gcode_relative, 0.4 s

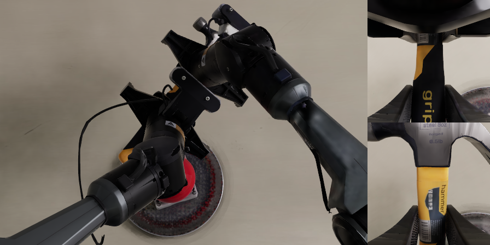R 429 -21 149, 29 28 -92, -54 -75 -39, 25. L 374 21 148, 66 -3 -75, -52 -74 -43, 30. Camera 94 2 877, 32 -1 -95, -2 -100 0

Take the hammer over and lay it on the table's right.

T1 G91 G1 X-0.2 Y0.2 Z-1.3 A-0.1 B0.2 C0.0 S0.0
T2 G91 G1 X-0.2 Y-0.9 Z1.7 A-0.4 B-0.2 C0.1 S65.8
